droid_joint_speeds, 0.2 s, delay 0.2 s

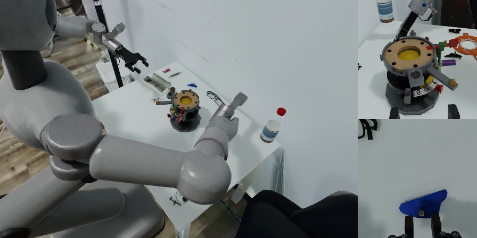R joints 75 43 -103 -73 109 26 -14, 589 -203 47, 51 26 -82, 23 -96 -16, 18. L joints -83 80 108 -101 -70 -13 -46, 397 172 246, 28 -91 -31, -96 -30 -1, 50. Camera 21 -565 878, 39 49 -78, 78 -63 0

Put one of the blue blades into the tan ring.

[-0.04, -0.10, -0.01, 0.14, -0.02, -0.02, 0.05, 0.76, 0.00, 0.00, 0.00, 0.00, 0.00, 0.00, 0.00, 0.29]
